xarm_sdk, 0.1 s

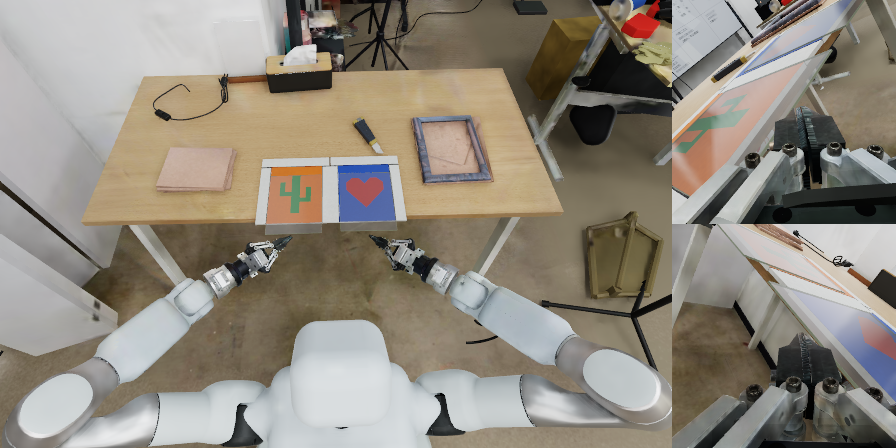R 424 -104 8, 66 75 -11, 69 -53 49, 0. L 433 124 7, 62 -77 -11, -71 -50 -50, 0. Camera -101 4 886, 55 -1 -84, -4 -100 -2
right.set_servo_cartesian([424.4, -103.9, 7.8, 102.4, -59.7, 127.9])
right.set_gripper_position(0)
left.set_servo_cartesian([432.8, 123.6, 7.5, -102.0, -59.5, -130.8])
left.set_gripper_position(0)

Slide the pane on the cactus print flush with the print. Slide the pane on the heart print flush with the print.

right.set_servo_cartesian([428.6, -104.2, 8.5, 102.2, -59.5, 128.0])
left.set_servo_cartesian([435.7, 122.6, 8.3, -101.9, -59.5, -131.0])
